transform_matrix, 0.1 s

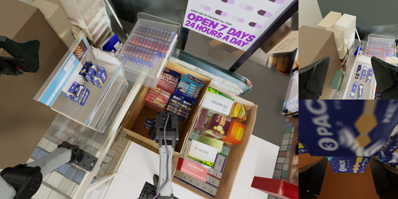R 280 -93 16, -5 0 -100, -1 -100 1, 87. L 256 315 875, 94 33 -8, 34 -94 0, 87. Camera 159 -87 1228, 27 13 -95, 43 -90 0
right matrix: 0.999 -0.011 -0.049 0.280 -0.011 -1.000 -0.005 -0.093 -0.049 0.005 -0.999 0.016; gripper: 0.087
left matrix: 0.075 0.336 0.939 0.256 0.029 -0.942 0.335 0.315 0.997 0.002 -0.080 0.875; gripper: 0.087

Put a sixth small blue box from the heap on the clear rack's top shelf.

right matrix: 0.999 -0.027 -0.042 0.284 -0.027 -1.000 -0.001 -0.095 -0.042 0.002 -0.999 0.015
left matrix: 0.074 0.335 0.939 0.256 0.028 -0.942 0.334 0.315 0.997 0.001 -0.079 0.875
